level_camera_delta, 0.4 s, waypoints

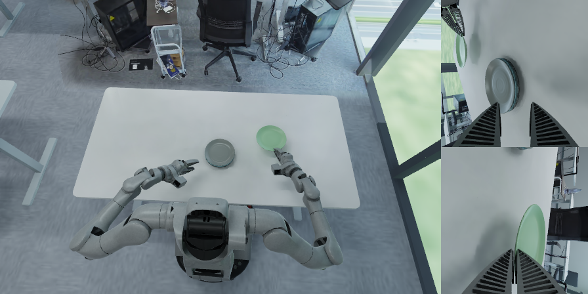R 340 1336 675, -22 53 82, -15 -85 51, 4. L -133 1301 562, 58 65 49, -50 76 -42, 49. Camera 1416, 1 89 46, 100 -1 0

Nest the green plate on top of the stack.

R330494465496463498496 L500500500500500500502
